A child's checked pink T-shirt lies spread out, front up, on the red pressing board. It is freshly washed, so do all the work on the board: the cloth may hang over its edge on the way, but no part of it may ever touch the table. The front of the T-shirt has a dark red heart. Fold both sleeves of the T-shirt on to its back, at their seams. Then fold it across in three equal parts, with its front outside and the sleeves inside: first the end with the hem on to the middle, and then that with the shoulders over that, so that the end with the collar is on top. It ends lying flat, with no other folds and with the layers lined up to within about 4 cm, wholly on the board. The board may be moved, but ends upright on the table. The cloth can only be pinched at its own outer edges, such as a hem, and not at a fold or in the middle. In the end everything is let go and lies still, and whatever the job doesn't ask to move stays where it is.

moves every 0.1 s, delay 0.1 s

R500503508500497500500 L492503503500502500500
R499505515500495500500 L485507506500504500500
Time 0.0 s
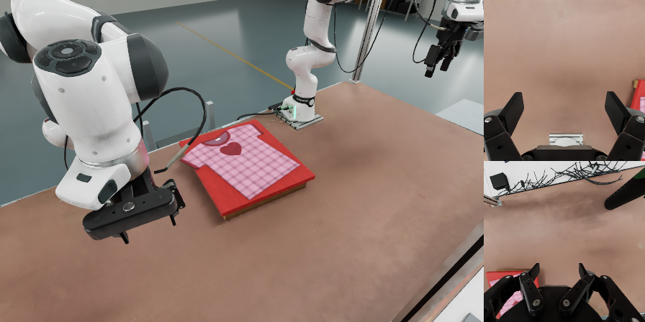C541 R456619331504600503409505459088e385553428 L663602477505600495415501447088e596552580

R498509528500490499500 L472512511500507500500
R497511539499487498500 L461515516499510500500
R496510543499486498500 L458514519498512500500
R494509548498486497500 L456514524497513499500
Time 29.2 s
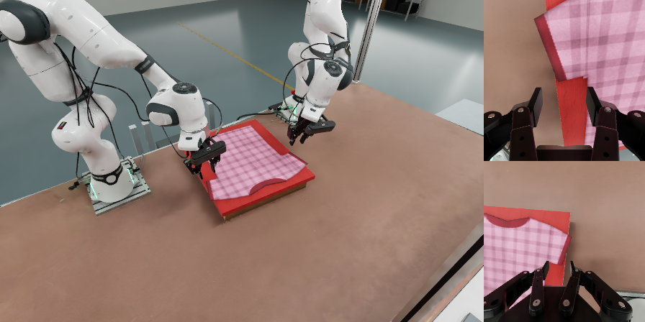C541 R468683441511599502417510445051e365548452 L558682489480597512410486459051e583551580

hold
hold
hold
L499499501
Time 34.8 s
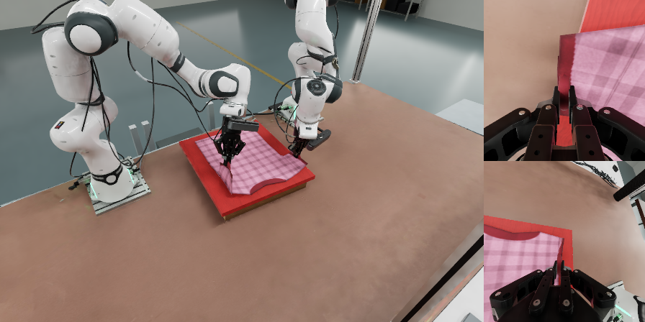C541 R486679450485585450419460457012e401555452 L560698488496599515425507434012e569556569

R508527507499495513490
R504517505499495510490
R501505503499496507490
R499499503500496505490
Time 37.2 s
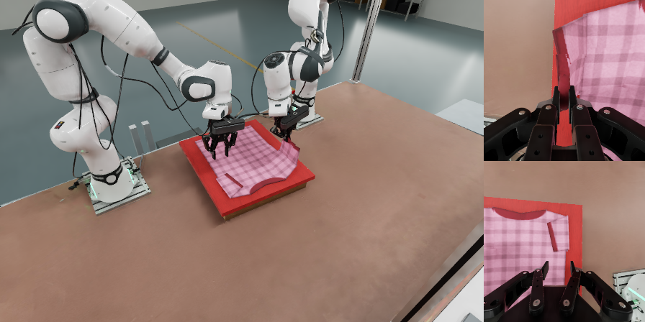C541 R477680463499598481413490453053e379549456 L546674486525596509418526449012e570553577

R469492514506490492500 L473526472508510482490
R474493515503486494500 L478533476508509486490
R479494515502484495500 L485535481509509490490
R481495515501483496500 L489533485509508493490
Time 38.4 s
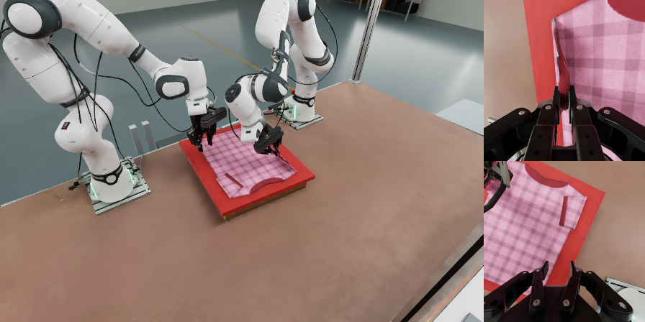C541 R463679477508599490438497422053e360549458 L537686478549586515422551465012e546568563

R497496496502502497500 L497508498503501502520
R497496497502502497500 L499506497502500501510
R497496496501502497500 L499498498499500503500
R497496496 L499490499497500505500
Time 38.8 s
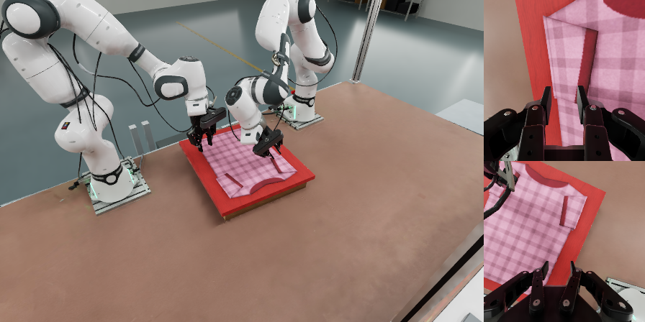C541 R462679476509599491437499422053e359549458 L536688477548586517420551467031e546569561

R498497498 L497478501494501511505
R499499500500499499500 L497468503492501516505
R499501508500494500500 L494465517492506519507
R498503516501489500500 L493467531493510519500
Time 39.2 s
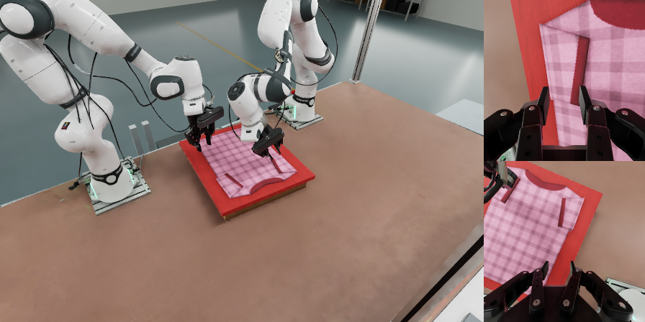C541 R462677475511599491437500422053e355550458 L535685475542590513417544466036e549567563

R496504524501484501500 L489478547496516517500
R495505528501481501500 L485489557498520514500
R495505524501484501500 L486497552498518509500
R496506525501483501500 L486501552497520507500
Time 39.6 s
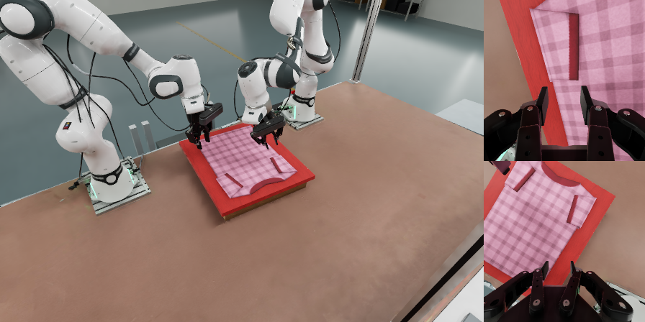C541 R460678480512599493448501415053e355550458 L531678481529595508408530474039e559558571

R495506526502482501500 L486501550497521507500
R497506521502485501500 L491500539497518506500
R497506523502484501500 L490498542497518507505
R496507524501483501500 L489497544497520507505
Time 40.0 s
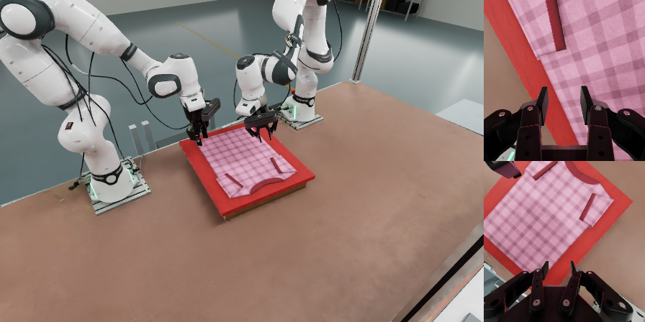C541 R459678487514599497464502407053e354550457 L525680493525597504404525491039e565554577

R497507523501485502500 L491496540497518507505
R496508526501484502500 L488497545497520507500
R496509528502482502500 L487497548497522508500
R497510525502484503500 L489497543497519507500
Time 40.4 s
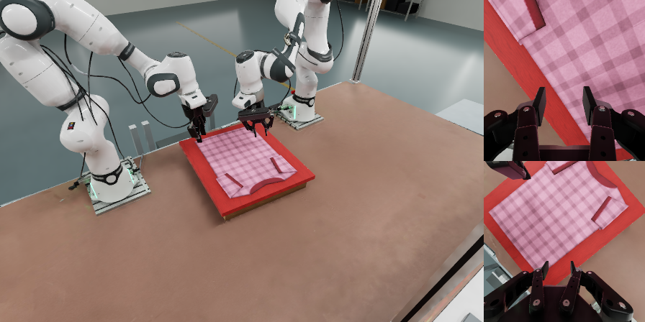C541 R457678493516599500482503402053e354550455 L520681504519598501402519510044e571551583

R497511527502483503500 L488497546497520508500
R497512529501481503500 L488497548497521508500
R499512525501485503500 L491497539497517507500
R499512527501485503500 L490497542497518508505
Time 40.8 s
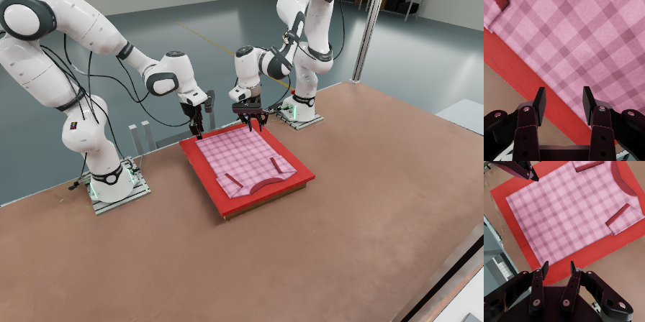C541 R455678499516599503500504400053e355549454 L515682515514599499405514527044e575550587

R499512530502483504500 L488497545497520509505
R500511528502485504500 L490497541497518508505
R500511531502483504500 L488497546498520509500
R500511532501483504500 L487497547498520509500
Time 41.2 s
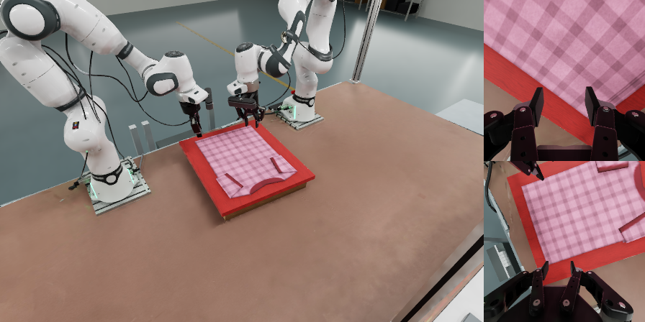C541 R453679505515599507516504401053e357549454 L511682524509600497410509543049e580549591

R501510530501484503500 L488497545498518509500
R501510529501486503500 L489497543499516509500
R502510526501487504500 L491497539499514508500
R502510523501489504500 L492496535500512508500
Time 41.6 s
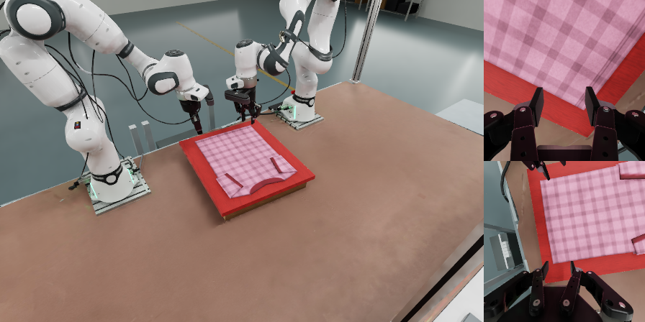C541 R451680511514599509532504405053e359549454 L507683533504600495419506558049e583549593

R503510521501491504500 L494496531500510508500
R503510519501493504500 L495496528500509507500
R503510516501495504500 L497496524500506506500
R503509516501496504500 L497496523500505506500
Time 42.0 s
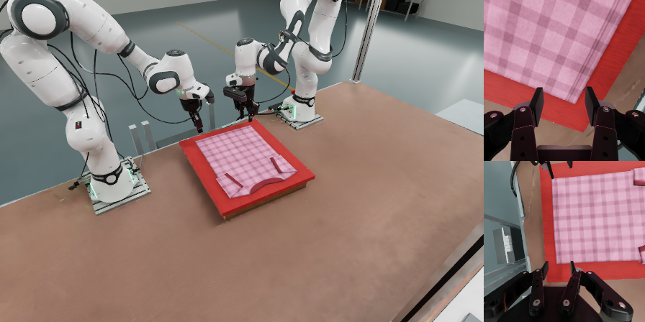C541 R451680514513599511540505409053e361549454 L505683538501600495424504565049e585548595

R503509515501496503500 L496496523500505506500
R504509516501495503500 L496496524500506507500
R503509516501495503500 L496496524500506507500
R503509515501496504500 L498496523500505506500
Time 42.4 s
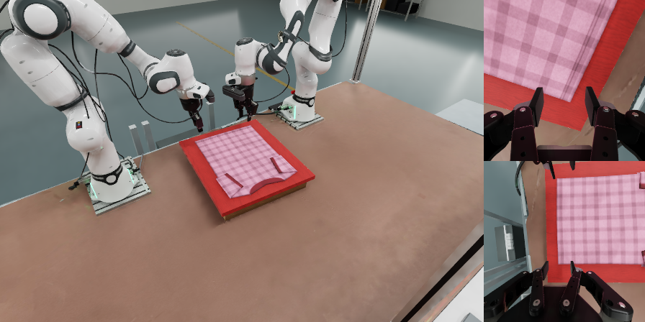C541 R450680516513598512544505411053e362548454 L503684541499600496427503568049e586548595

R504509513500498504500 L500495520500503506500
R505509512500499504500 L500495517500502506500
R504509511500499504500 L501495516500502506500
R504509510500499504500 L501495515500502505500
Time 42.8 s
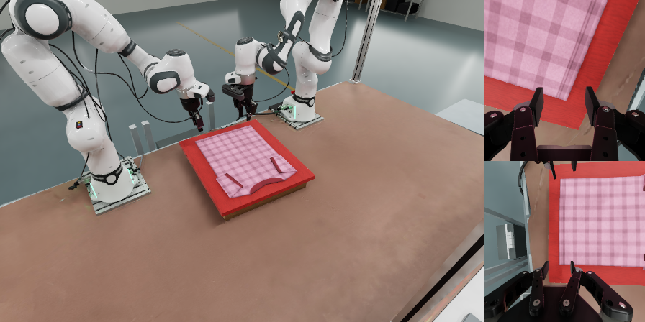C541 R450680517512598513546506412053e363548454 L503684542498600496428502570049e586548595

R504509510500499503500 L501495515500502505500
R503509508500500503500 L502495514500501504500
R501509505500500503500 L502495510500501504500
R500508502 L502495505
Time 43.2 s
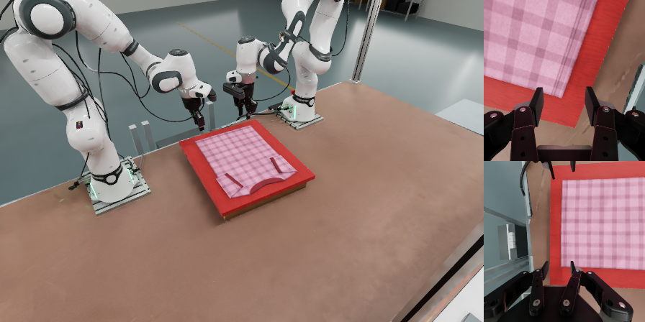C541 R451681519511599513547507412053e365548455 L503683545496600496430500571049e589548596

R499505500 L501497501
R499502499 L500498498
R499499499 L499500497
R499497498 L498502497
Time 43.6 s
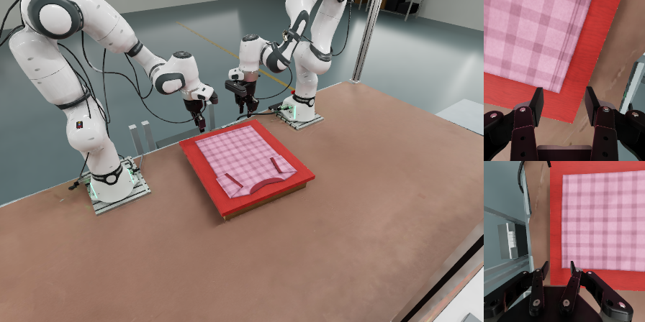C541 R451683519508599513546508412053e369548457 L504682547493600496430498571049e593549597

R499497498 L498502498
R500497498 L498502498
R500497498 L498502498
R499497497 L498502497
R499497497 L498502497
R499498497 L498502497
R499498497 L498502497
R498499497 L499502498
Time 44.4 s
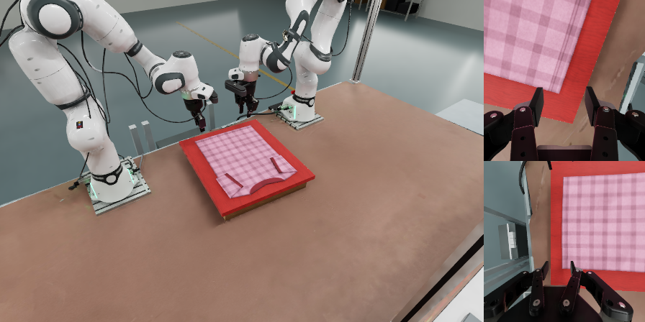C541 R452683520509599513546508412053e369548457 L503682546493600496430498571049e593549597

R498500497 L499503498
R498501497 L500502499
R498501498
hold
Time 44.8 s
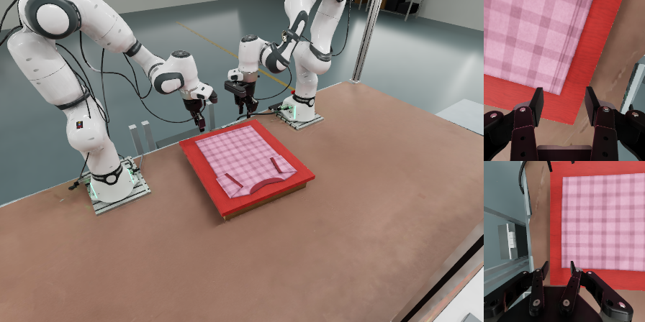C541 R451682519509599513546507412053e368548456 L503682546494600496430499571049e591549597

hold
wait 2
R501504501 L500503501500503501500
R501509501 L500508501500506502500
R502517502 L499516501500511504500
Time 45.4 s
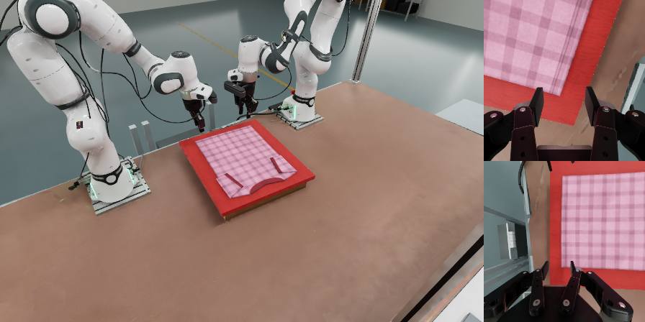C541 R451683519509599513546507412053e368548456 L503683546493600496431499572049e591549596

R504525503 L500525503501515505500
R505531504 L501530504501517505500
R505534505 L502529504501516504500
R506533505 L501525504501513503500
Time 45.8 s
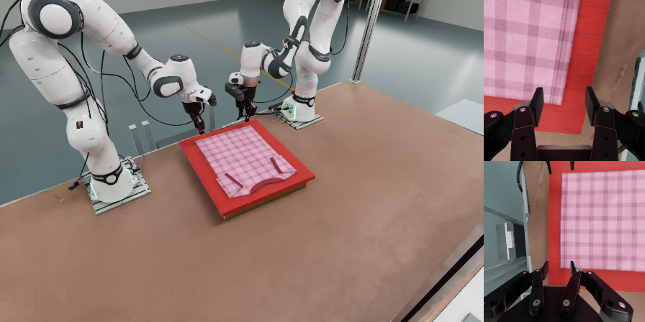C541 R451686518510599513547507412053e370548457 L502688545488599497443495582049e588549594

R506526505 L501517504501509502500
R506522505 L501514504501505502500
R506518505 L501512503500503502500
R506517506 L501511503500503502500
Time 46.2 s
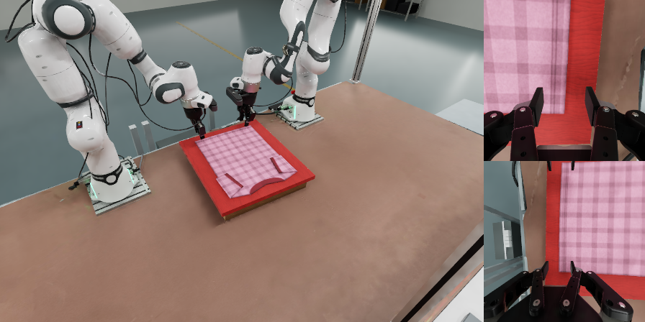C541 R451692518510599513548507412053e376549459 L502693546486599499451494587049e583549592

R506516506 L502511504
R505517506 L503511504
R505518506 L503512504
R505516506 L503509503
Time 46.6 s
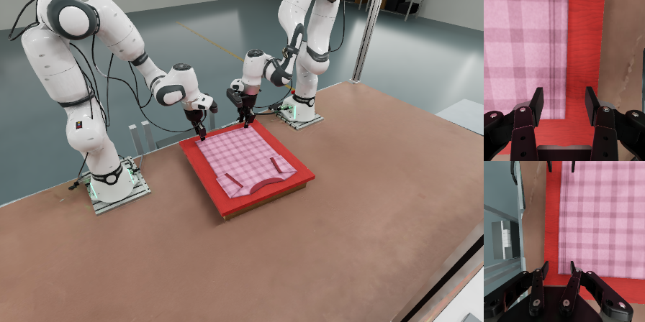C541 R451694518510599513549507413053e378549460 L501696546485599499453493588049e580549591

R504513506500503502500 L503507503
R504511506500503502500 L503505503
R505509507 L502503503
R505508507500503501473 L502502503501500500476
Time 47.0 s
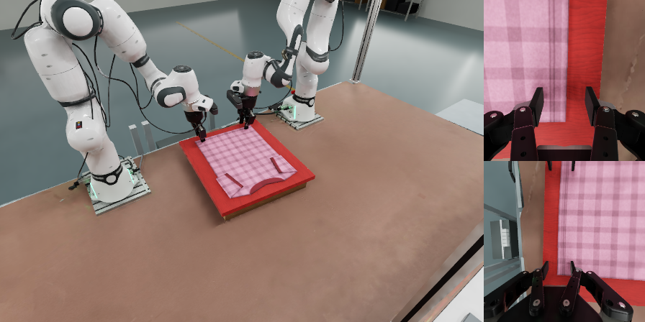C541 R451696518510599513549506413053e380550461 L502697546485599499453494588049e579549590

R505508507500503501473 L502502503501500500476
R505508507500502501460 L502502503501500500460
R504507505501501501464 L502502503500500500468
R503505503501501501474 L502502502500500500475
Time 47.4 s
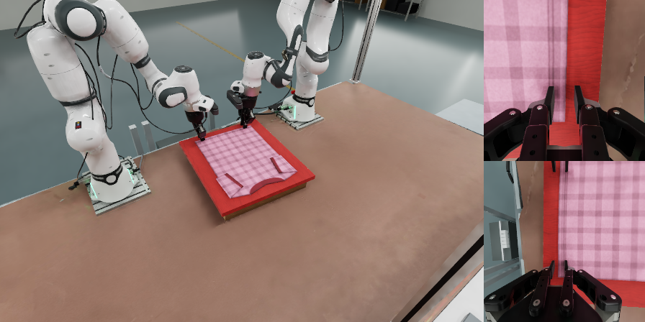C541 R452697519509599512547506412020e382550462 L502698546485599500453493588018e579549590

R501502501500500500486 L501501501500500500488
R500501500500500500488 L500500500500500500488
R499501500500500500488 L499500500500500500488
R498501499500500500488
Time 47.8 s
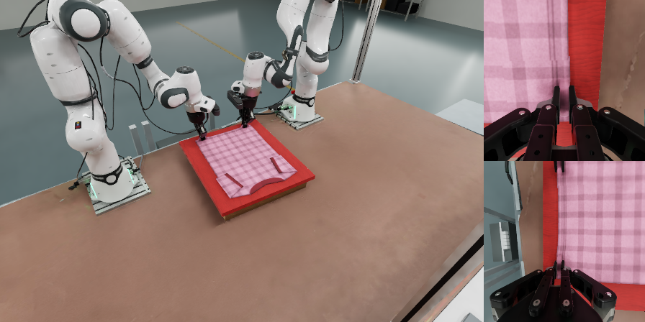C541 R453698520509599513546507412012e384550462 L502698546485599500454493588012e579549590

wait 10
R500495498 L501494498501500501490
R501490497502500501490 L501488497
R503475494504500503490 L503473493504500503490
R505460490506499504490 L506458491507500504490
R508441483509498505490 L511440486510500505490
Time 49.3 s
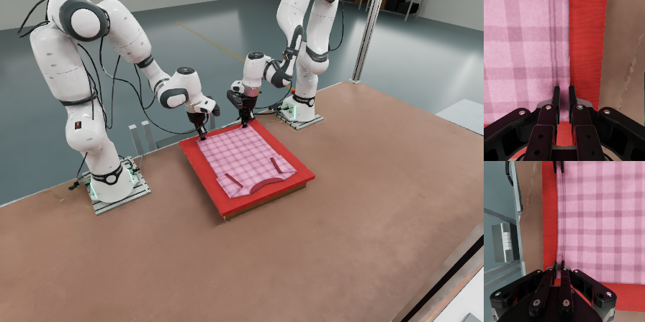C541 R453698520508599514545510411012e383550461 L502697545484599501454492588012e580549590

R511424479511498505490 L514425483512500507490
R513414474513498504490 L518418478513500509490
R508430483511498502490 L516436485510500508490
R507432482512498503490 L518439483510500508490
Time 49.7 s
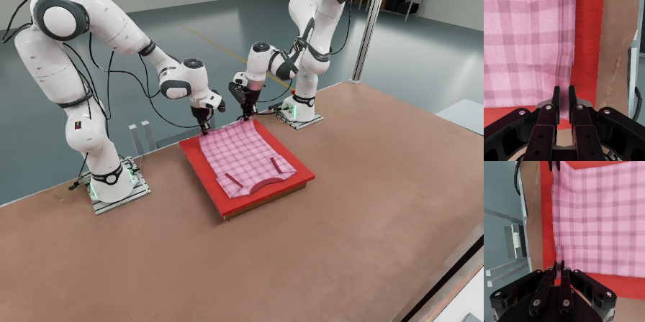C541 R457686514502598520544517412012e374549457 L503683539482598510454483587012e592549592

R508439476514498504490 L522445478512500507490
R513438468517498506490 L526444468514500507490
R518446463518498507490 L528452460514500508490
R519454464519498506490 L529461458513500508490
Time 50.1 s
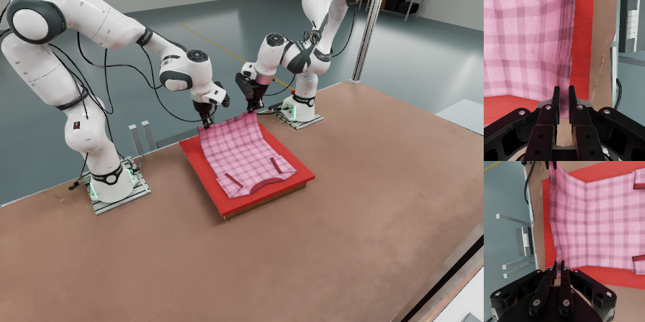C541 R462669503497595530542529414012e365548451 L509666531473594522456467584012e602550593

R518462468519497506490 L528471459513500506490
R518472471519497506490 L528485459513500505490
R520481472519497506490 L526495457514501503490
R524487472519497507490 L525502455514501503490
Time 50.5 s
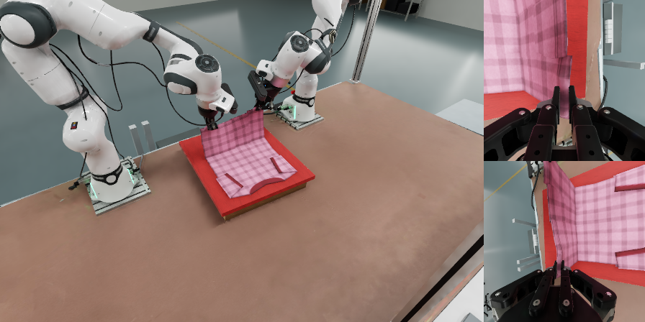C541 R467662489492590543539543418012e366548447 L517657519462586534460452578012e600551589

R520490483516497505490 L518504466510502500490
R521495484516497504490 L517510466509502499490
R522499484516496504490 L516515468511502499490
R521500482517496504490 L518517467512502500490
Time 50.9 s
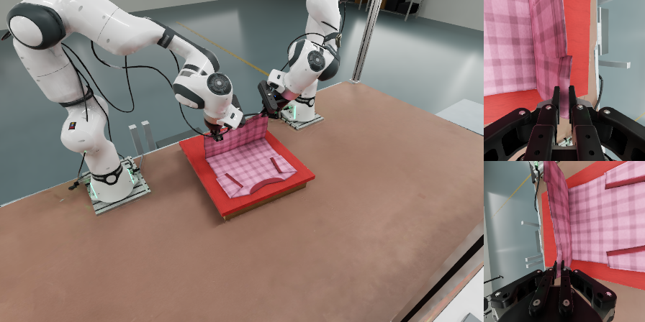C541 R471664479486583553535554424012e377549447 L522658508456579543464441572012e584551581

R523506479516497503490 L524525464511502500490
R525511478515498502490 L526532464511502499490
R522509484514498501490 L523530472510502499490
R521513486513498501490 L520533476509502499490
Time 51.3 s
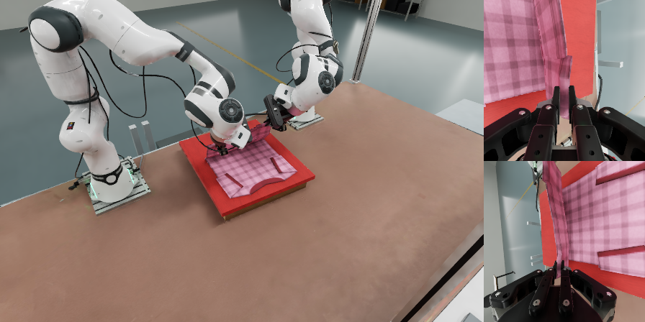C541 R475670470481577561532563430012e390551446 L526665498454574549466434567012e562558570

R521515487512497500490 L518533478509502500490
R518506493510498499490 L514522486508501500490
R517507495510498498490 L513521488507501501490
R517507497509498497490 L512522490507500501490
